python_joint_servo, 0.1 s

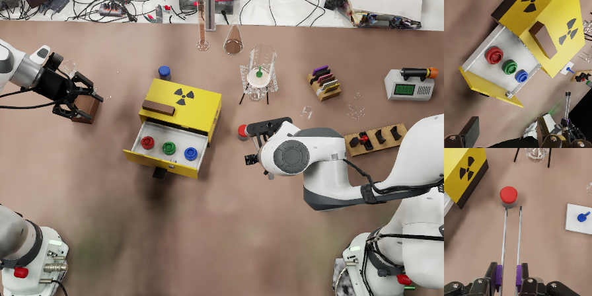R joints 77 -21 -15 -155 -44 140 83, 247 -171 222, 40 2 -91, 19 -98 6, 28. L joints -22 -17 19 -148 -49 114 -4, 371 341 272, -14 -75 -64, 54 -60 59, 65. Camera -198 -30 1184, 44 -1 -90, 2 -100 2
right.servo_j([1.341, -0.363, -0.254, -2.710, -0.771, 2.446, 1.456])
right.gripper.move(0.028)
left.servo_j([-0.378, -0.289, 0.336, -2.585, -0.854, 1.989, -0.070])
left.gripper.move(0.065)

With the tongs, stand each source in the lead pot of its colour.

right.servo_j([1.370, -0.507, -0.448, -2.756, -0.627, 2.436, 0.982])
left.gripper.move(0.064)
